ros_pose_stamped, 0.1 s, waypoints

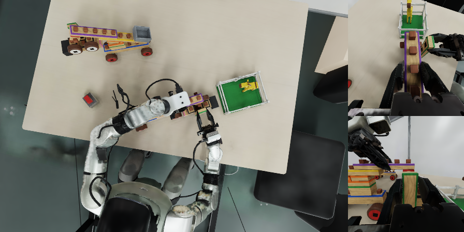R 365 -140 138, 81 53 25, 55 -84 0, 31. L 379 -66 163, 38 -59 -71, -84 -54 -1, 31. Camera 268 -50 935, 7 1 -100, 25 -97 0
right_pose: {position: {x: 0.3645, y: -0.1405, z: 0.1378}, orientation: {x: -0.585, y: -0.175, z: -0.759, w: 0.227}}
right_gripper: {position: 0.0312}
left_pose: {position: {x: 0.3790, y: -0.0655, z: 0.1627}, orientation: {x: 0.811, y: -0.444, z: 0.336, w: 0.180}}
left_gripper: {position: 0.0313}

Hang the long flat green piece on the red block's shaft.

right_pose: {position: {x: 0.3688, y: -0.1374, z: 0.1379}, orientation: {x: -0.583, y: -0.173, z: -0.760, w: 0.228}}
right_gripper: {position: 0.0000}
left_pose: {position: {x: 0.3787, y: -0.0663, z: 0.1632}, orientation: {x: 0.812, y: -0.443, z: 0.336, w: 0.179}}
left_gripper: {position: 0.0000}
